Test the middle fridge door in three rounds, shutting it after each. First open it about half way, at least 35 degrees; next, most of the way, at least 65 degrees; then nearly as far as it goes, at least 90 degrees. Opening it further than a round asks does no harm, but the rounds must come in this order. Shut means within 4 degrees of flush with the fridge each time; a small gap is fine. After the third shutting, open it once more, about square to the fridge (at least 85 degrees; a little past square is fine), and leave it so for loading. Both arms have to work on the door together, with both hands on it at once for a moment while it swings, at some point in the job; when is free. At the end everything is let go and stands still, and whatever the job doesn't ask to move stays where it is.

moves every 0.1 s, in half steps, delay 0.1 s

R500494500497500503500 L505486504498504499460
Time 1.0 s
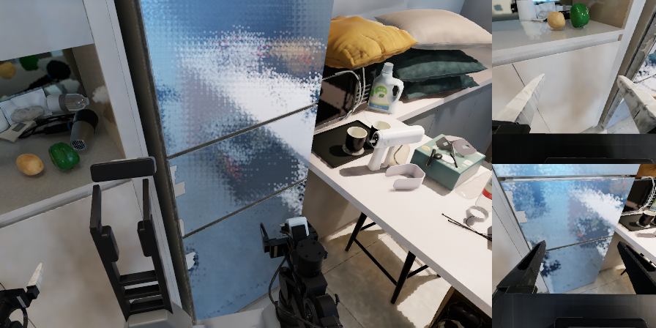C539 R522668403477504597597499523101 L368669369487506599599502513101

R499486502492500508500 L509472508497508501460
R498476504487498510500 L518452519497514501465
R496470505482498512500 L521440527497518501484
R492466508480498511500 L522436536496518500494
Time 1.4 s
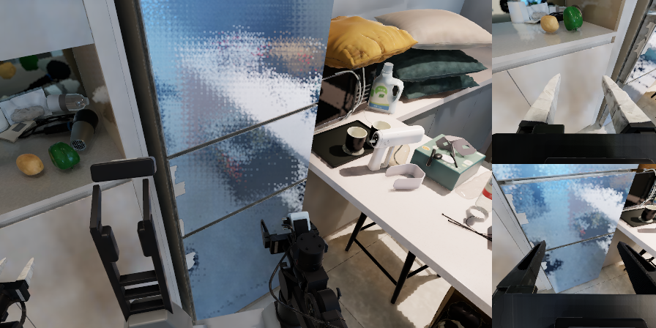C539 R522665403477509597597505523101 L371663371494508600600502506056

R495466511480500511500 L526438542494520499500
R497470512480500511500 L519442541495516502500
R494470515480500511500 L519448546495516502500
R491470516479500513500 L525450552496518500500
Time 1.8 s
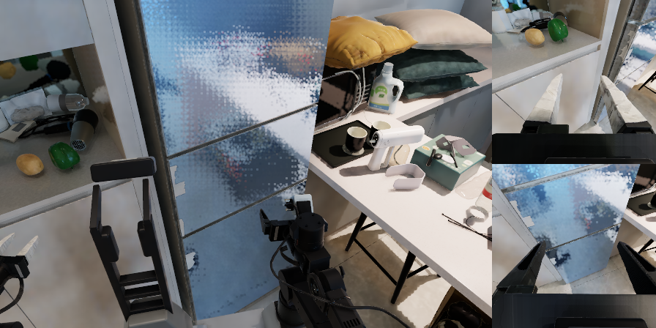C539 R521659405476520595596516522101 L376651379507512599600503492053

R493472517480502511500 L523454552496518500500
R491472520481502509500 L531460555497520501500
R490472524480502511500 L521464562497514501500
R487472525480502511500 L529468563496518500500
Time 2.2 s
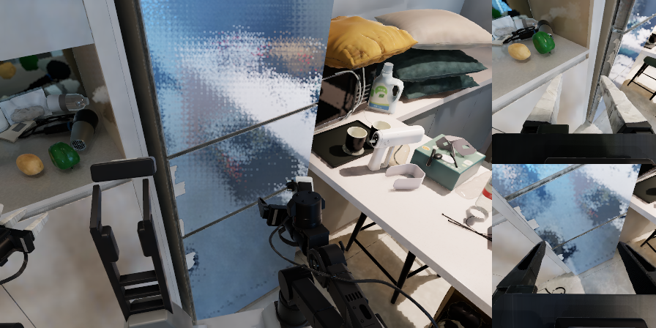C539 R520653408475530592595526517101 L381643390520514597598503479053

R484474526478502510500 L527474564496516500500
R486474531478504510500 L530478566497516501500
R487478529479504508500 L528484562497514501500
R486482531479506508500 L532488562497516501500
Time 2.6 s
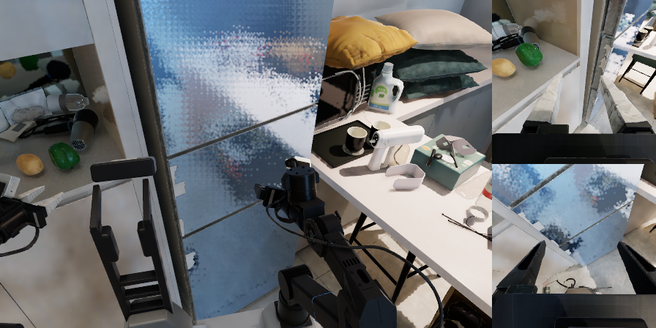C539 R518648413474541588593535511101 L387638402531517594595503468053

R484482532481506509500 L535492565497516501500
R480484531482502507500 L535496565496516500500
R480488535480504506500 L536502563496516500500
R479488539477508507500 L537504564497514501500
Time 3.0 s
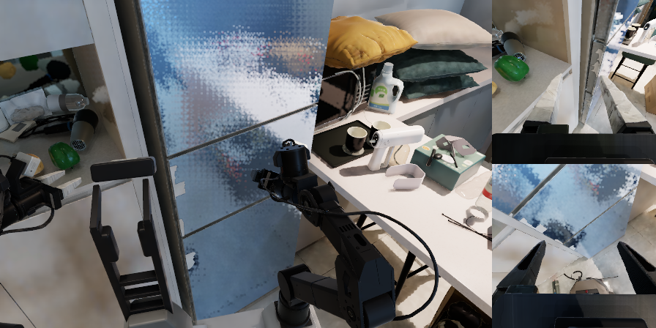C539 R515644419476551583591541502101 L394637414541520589590502457053

R477490538477506507500 L537508560497514501500
R474492539480506506500 L540512559497514501500
R476496540481508505500 L542516560499514502500
R474498539481506505500 L544522560497516501500
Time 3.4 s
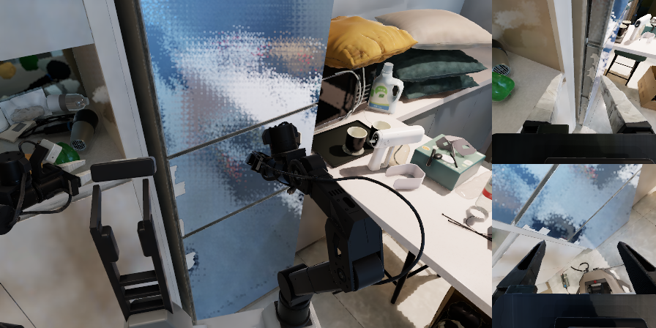C539 R511642426477561576589545490101 L401639426550521584586502448053

R473502543481508505500 L543528558497514501500
R470504544479510504500 L543530556498514499500
R472506540479508504500 L541528546498512499500
R469510541481508503500 L540532544497512501500
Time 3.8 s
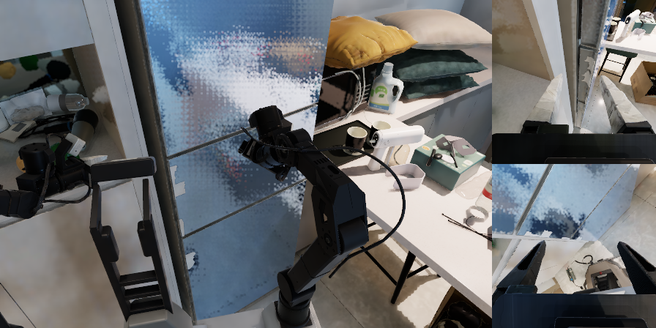C539 R507643434479570568586546479101 L410645437558523578580501440053

R468514543481510503500 L543534543499514502500
R466516542480510502500 L545538546500514500500
R479512528487506501500 L528528530498508499500
R476516529487506501500 L528530525497508501500
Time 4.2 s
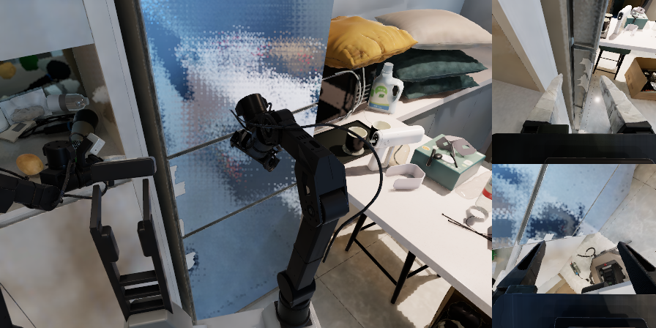C539 R501645441482578560583545467101 L418652444565524572574501433053

R470520533482512501500 L537532529500510500500
R466524538483510499500 L542538534500512500500
R464532537481510498500 L541552531497512501500
R465534535481512498500 L542550529497510501500
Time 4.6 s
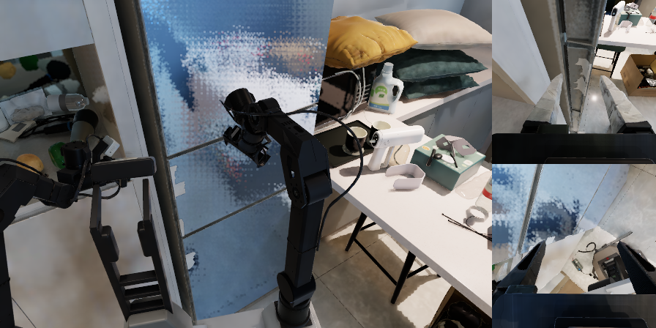C539 R497648447486584553580541457101 L425659450570525567569501428053

R465534535484512497500 L542546525499510502500
R475524522490506498500 L526528516500508500500
R479522517492504499500 L519522512500506500500
R483518514492508499500 L519522511500504500500
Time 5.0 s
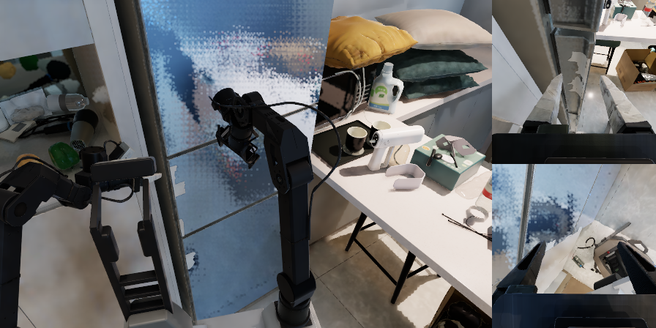C539 R492654452490589545577536448101 L432667453574527562564500423053

R481520514492506499500 L519520511501506498500
R483520510494504499500 L517524507
R488514508494504499500 L512518507
R489510506 L511512505500502500500
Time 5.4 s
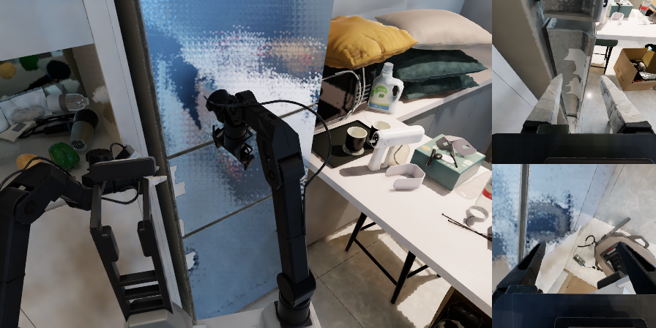C539 R489657454492591541575532443101 L435671455576526560562500421053

R488508508498504499500 L510510507
R489510506496504500500 L508510508500502500500
R491510505 L508510506
R493510506498502499500 L507510505500504500500
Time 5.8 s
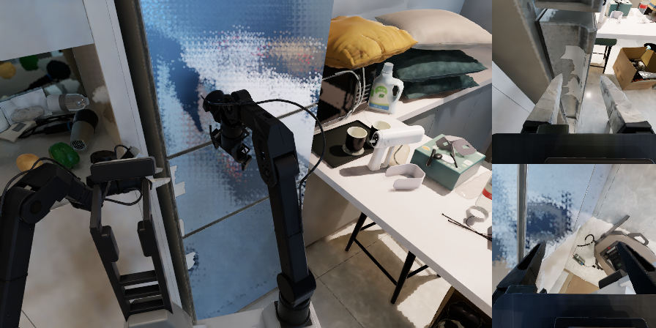C539 R488659456494592539575530441101 L437674456577527559561500421053

R494504504 L505504504
R495500502
hold
hold
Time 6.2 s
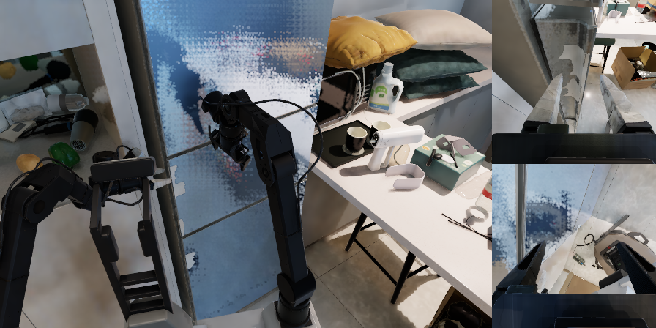C539 R487660456494592538574530440101 L438675456578526557559500420053

hold
hold
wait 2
L506500502
L510500507
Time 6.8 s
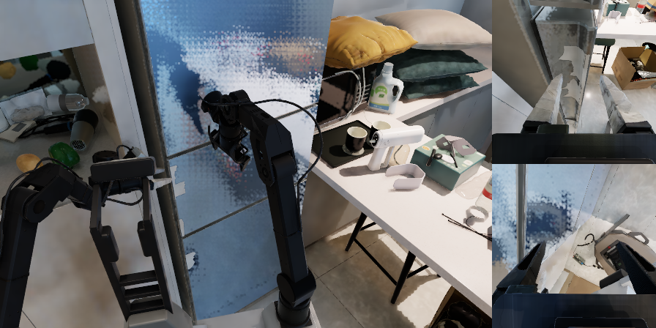C539 R487660456494592538574530440101 L438674457578526557559500420053

L510500507
L511502505
L512502507
L510502507
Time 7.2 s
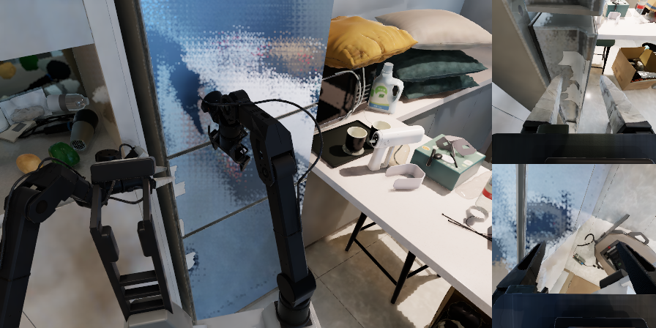C539 R487660456494592538574530440101 L440674458578526557559501419053

L510502507
L512500507
L513500506
L513500506
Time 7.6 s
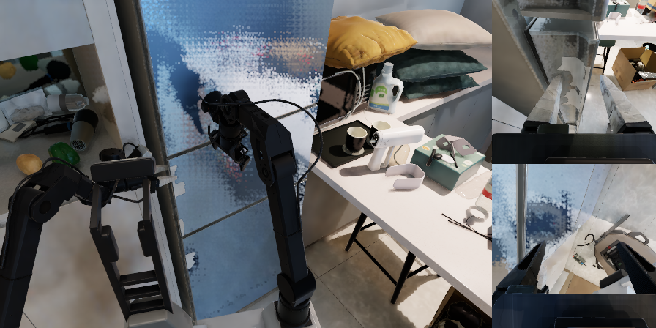C539 R487660456494592538574530440101 L442674459578526557559501419053

L514502508
L500500500
L500500500500500500500
hold
